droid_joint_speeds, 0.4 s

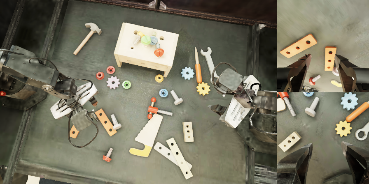R joints -2 -38 56 -11 49 29, 38 -236 127, 16 38 -91, 91 -42 -1, 55. L joints -5 -11 49 -19 38 54, -60 186 58, -21 -22 -95, 71 -71 1, 48. Camera -104 -7 695, 21 4 -98, 17 -99 0

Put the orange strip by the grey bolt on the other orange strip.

[0.00, 0.00, 0.00, 0.00, 0.00, 0.00, 0.00, -0.04, 0.34, -0.27, -0.06, -0.10, 0.04, 0.13]
